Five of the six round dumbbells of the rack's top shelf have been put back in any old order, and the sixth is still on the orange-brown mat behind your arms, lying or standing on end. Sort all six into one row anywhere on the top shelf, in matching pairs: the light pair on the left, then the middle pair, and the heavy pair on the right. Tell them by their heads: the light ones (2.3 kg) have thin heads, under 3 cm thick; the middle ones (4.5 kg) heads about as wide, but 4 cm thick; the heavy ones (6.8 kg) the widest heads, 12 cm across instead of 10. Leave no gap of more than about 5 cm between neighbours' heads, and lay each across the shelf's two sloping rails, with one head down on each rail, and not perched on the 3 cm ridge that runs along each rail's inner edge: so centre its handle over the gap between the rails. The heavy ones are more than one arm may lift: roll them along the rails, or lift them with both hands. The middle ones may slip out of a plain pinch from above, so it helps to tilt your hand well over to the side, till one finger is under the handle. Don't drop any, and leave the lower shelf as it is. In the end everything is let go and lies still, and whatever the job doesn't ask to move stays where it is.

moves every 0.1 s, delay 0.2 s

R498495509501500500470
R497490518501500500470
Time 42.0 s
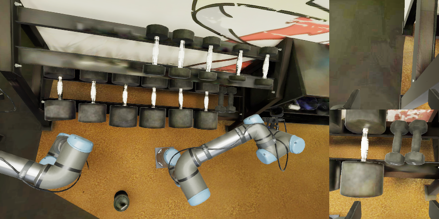C568 R684732303496588547600501507087 L336769332498587548599496510087

R493479536502500501471
R492473546502500501487
R489467557503501501500
R488465561504501501500
R487463565505501501500
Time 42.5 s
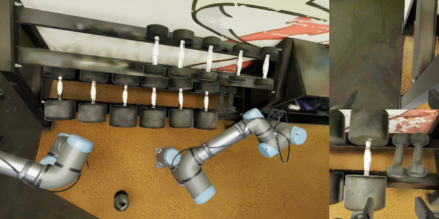C568 R680723318495587549600502507057 L336769332498587548599496510087

R487463566505501500500
R487464566505502500500
R487465566505502499500
R487468567505502499500
R486469568506502499500
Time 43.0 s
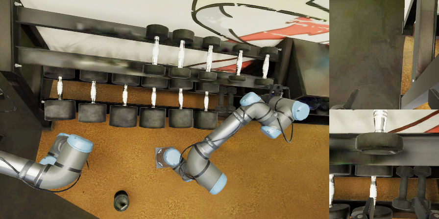C568 R673706348495583556600503504057 L336769332498587548599496510087

R488477565505502499500
R490483562505502499500
R493493548504502498500
R495497537503502499500
R498500518
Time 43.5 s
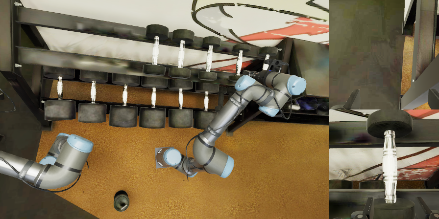C568 R667696377498578562600501501057 L336769332498587548599496510087

R499499508
hold
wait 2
R500509507
R501517514
R501526521
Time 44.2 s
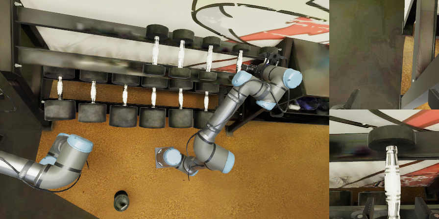C568 R666697381499578563600501500057 L336769332498587548599496510087

R501528523
R500525521
R500520517
R500516514500500500492
R501517513500500500492
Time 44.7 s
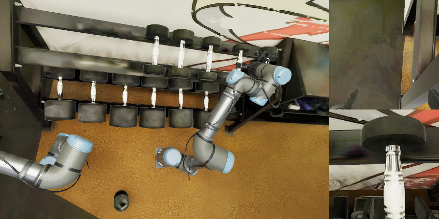C568 R666708391499578563600501500057 L336769332498587548599496510087

R501514512500500500481
R501514511500500500488
R500508507500500500483
R500504503500500500493
R500500501500500500480
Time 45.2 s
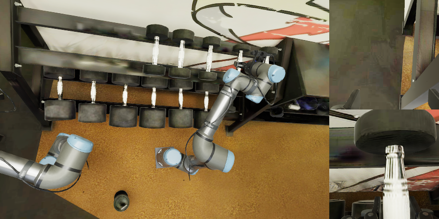C568 R666715396499578563600501500038 L336769332498587548599496510087

R500500501500500500485
R500500501500500500486
R499500501500500500488
R499500501500500500488
R499500501500500500488
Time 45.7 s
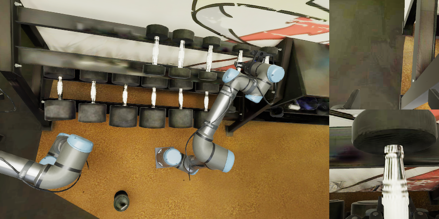C568 R667715396500578563600500500030 L336769332498587548599496510087

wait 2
R499498500
R499495499
R499491498
R499486497
R498477494502499502490
R497472491502498504490
R487470490502496508490
R478472491502495511490
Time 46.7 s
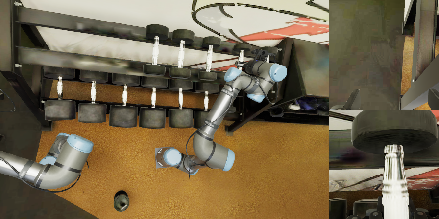C568 R666709394497578562600503501030 L336769332498587548599496510087

R460471491502493517490
R450468489502491521490
R438464488502492519490
R437462487502493515490
R433462487501497508490
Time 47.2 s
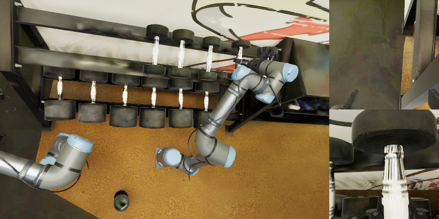C568 R649697389470573561595529512030 L336769332498587548599496510087

R432460485502498503490
R429468488
R429474491
R427483495
R426486497
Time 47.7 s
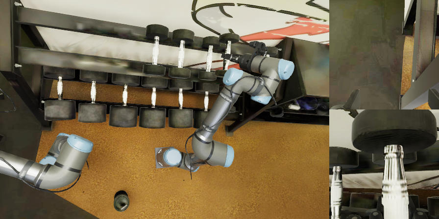C568 R618684383463571560592536514030 L336769332498587548599496510087

R425488497
R425488498
R426488497
R426488498
R426490498
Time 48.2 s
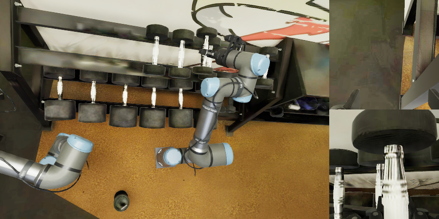C568 R584681382464572560593535514030 L336769332498587548599496510087

R426492500
R426494500
R426494501
R426495502
R426496502
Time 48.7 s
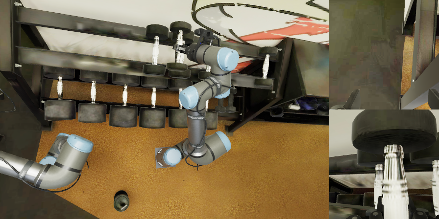C568 R546680381464572560593535515030 L336769332498587548599496510087

R429504505
R430512508
R437525515
R441534518
R452544522
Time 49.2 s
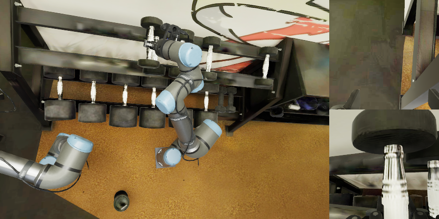C568 R516685383464571560593535515030 L336769332498587548599496510087

R458547523
R471545521
R479538518
R490526514
R497521512
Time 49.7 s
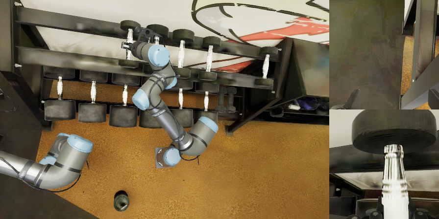C568 R498707392464572560593534515030 L336769332498587548599496510087

R501511507
R501507503
R501498500
R501498500
R501498500
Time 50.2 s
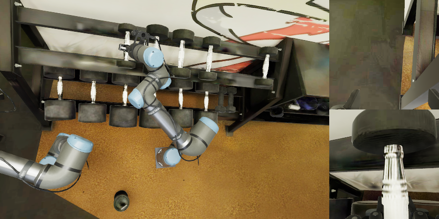C568 R497714395464571560593535515030 L336769332498587548599496510087

R501497500
R501497500
R501498500
R501498500
R501498500
R501499501 L510496496496501501470
R500500501 L520491491493503502470
R500501501 L540484487487504503471
R500503501 L552480486484504504488
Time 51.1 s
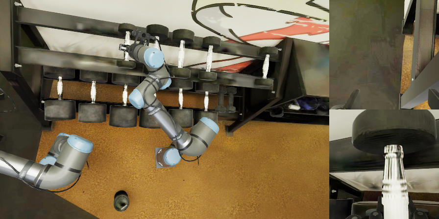C568 R497714395463571560592535515030 L339768330498589545600497509070

R500503501500500500528 L566480486482504505500
R500502501499500500528 L569482486483503505500
R500502500499500500528 L567492479484502504500
R499504499499500500519 L562499472484502503500
R502497493499500499506 L559512462482502502500
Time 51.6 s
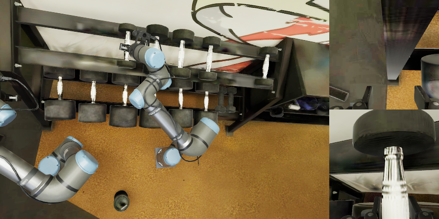C568 R498714395463570561592536515055 L369760323494598517600505503058

R507485486 L560519457481502501500
R515472478 L558526452481501500500
R521467476501500499500 L557529450481500499500
R533468483501501498500 L555531449481500498500
R542472491502502496500 L554531449481500497500
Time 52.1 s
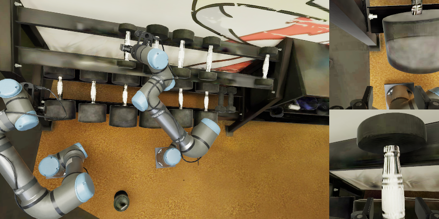C568 R504705388464571561593534515058 L397770303495599488600505500058

R554475500502503495500 L553531449482499496500
R558475503503503493500 L553532449483499496500
R563480509503504493500 L552532448484499496500
R563485512503504493500 L551532447485499497500
R565492515502504493500 L551532447486498497500
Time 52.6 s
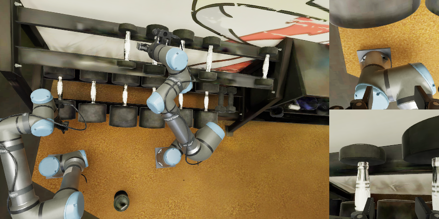C568 R528694390473571566596525512058 L422785281502592461600498501058

R565495515501504493500 L551533447486498497500
R566499512500504494500 L550533447486497497500
R566501510499505494500 L550534447486496498500
R566505505499505495500 L550536448486496498500
R566506502498506495500 L550538450485496498500
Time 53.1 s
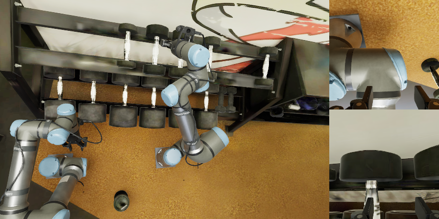C568 R555692396484571568598516506058 L444799259508582444600494506058

R566508497498505495500 L549539452484496498500
R566508494497505495500 L549540453484495499500
R565510489497504495500 L549541453484495499500
R564512485497503495500 L549542452484494499500
R563512481497502494500 L547543452484493499500
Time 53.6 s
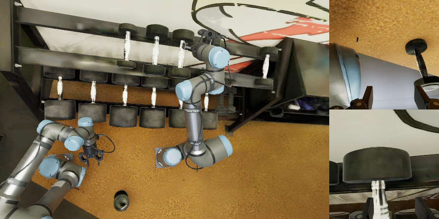C568 R586695396496574567600508497058 L467817238516566426599493515058

R562512478496502494500 L546543452483493499500
R561511475496501494500 L544544451482493500500
R560510473496501494500 L543544450482493500500
R558505469497500495500 L538541451484493500500
R557502466498501495500 L535538453485494499500
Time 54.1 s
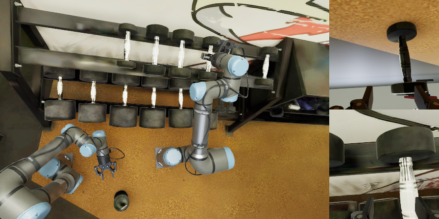C568 R617700386506577563600497494058 L491838214527541413596497528058

R555498463499500496500 L526528462490496500500
R554496462499500496500 L519520470493497500500
R553494461499500496500 L508509485497499500500
R552493459500501495500 L503504493
R551493459500501495500
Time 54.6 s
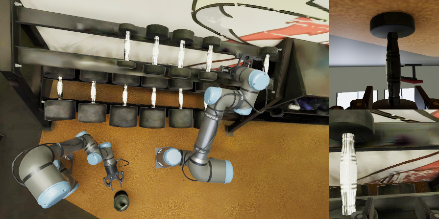C568 R641699372511578562599491494058 L501849201533529410594500534058

R551492459500501495500
R552493459500501495500
R552493459501501495500
R551494460501501495500
R549493462501501495500
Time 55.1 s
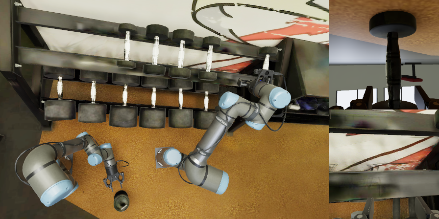C568 R665695353519576562598482492058 L501849201532529410594500534058

R539495469501501496500
R530496476501501496500
R515498488
R507500495
hold
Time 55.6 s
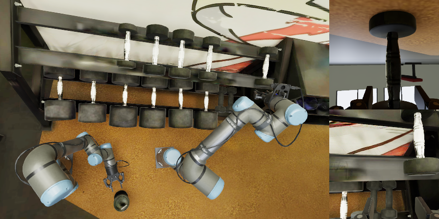C568 R682693340525573564596476490058 L501849201532529410594500534058

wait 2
L503504492
L507507484
L510511474
L511512470
L510513469
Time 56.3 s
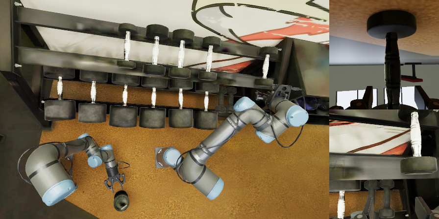C568 R683693341525573564597476490058 L504851196533529410594499534058

L509512470
L507509476
L506507480
L505506484500500501492
L504506483500500501493
